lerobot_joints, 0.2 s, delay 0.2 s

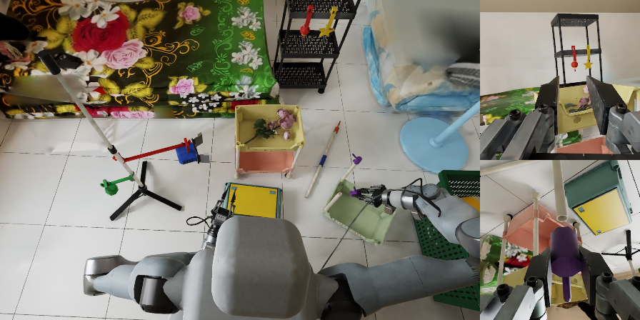R joints -91 -32 5 89 -97 -22 44, 412 -432 400, 35 56 -75, -83 56 2, 24. L joints 57 -42 47 -112 6 -27 -69, 375 72 456, 91 -27 33, -25 -96 -8, 25. Camera -48 40 1535, 45 1 -89, 6 -100 2
{"right_j1.pos": -91.4, "right_j2.pos": -31.8, "right_j3.pos": 4.8, "right_j4.pos": 89.3, "right_j5.pos": -97.3, "right_j6.pos": -22.3, "right_j7.pos": 44.3, "right_grip.pos": 24, "left_j1.pos": 56.5, "left_j2.pos": -41.6, "left_j3.pos": 47.1, "left_j4.pos": -111.6, "left_j5.pos": 5.6, "left_j6.pos": -27.4, "left_j7.pos": -68.9, "left_grip.pos": 25}

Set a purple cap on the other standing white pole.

{"right_j1.pos": -93.4, "right_j2.pos": -29.2, "right_j3.pos": 9.5, "right_j4.pos": 88.3, "right_j5.pos": -101.5, "right_j6.pos": -21.6, "right_j7.pos": 44.3, "right_grip.pos": 0, "left_j1.pos": 56.5, "left_j2.pos": -41.6, "left_j3.pos": 47.1, "left_j4.pos": -111.6, "left_j5.pos": 5.6, "left_j6.pos": -27.4, "left_j7.pos": -68.9, "left_grip.pos": 25}
